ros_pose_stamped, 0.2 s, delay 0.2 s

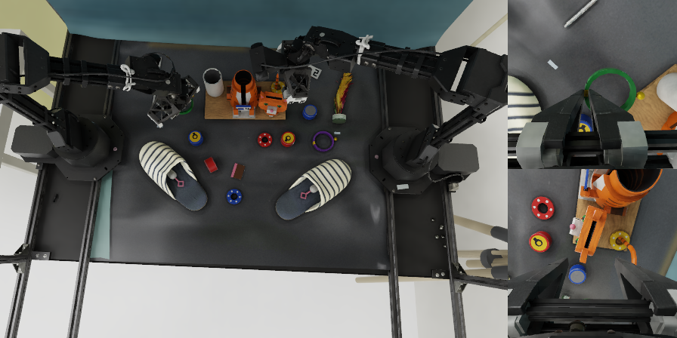R 154 -95 154, 1 21 -98, 98 20 5, 57. L 108 211 78, 15 22 -96, 77 -64 -3, 4. Camera -269 -23 943, 23 0 -97, 4 -100 1
right_pose: {position: {x: 0.1544, y: -0.0945, z: 0.1536}, orientation: {x: -0.627, y: -0.771, z: -0.084, w: 0.063}}
right_gripper: {position: 0.0572}
left_pose: {position: {x: 0.1081, y: 0.2112, z: 0.0780}, orientation: {x: -0.898, y: -0.419, z: -0.116, w: 0.068}}
left_gripper: {position: 0.0043}

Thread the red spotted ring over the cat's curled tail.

right_pose: {position: {x: 0.0952, y: -0.0677, z: 0.1282}, orientation: {x: -0.577, y: -0.817, z: -0.019, w: -0.014}}
right_gripper: {position: 0.0626}
left_pose: {position: {x: 0.1124, y: 0.1925, z: 0.1048}, orientation: {x: -0.943, y: -0.306, z: -0.122, w: 0.040}}
left_gripper: {position: 0.0000}
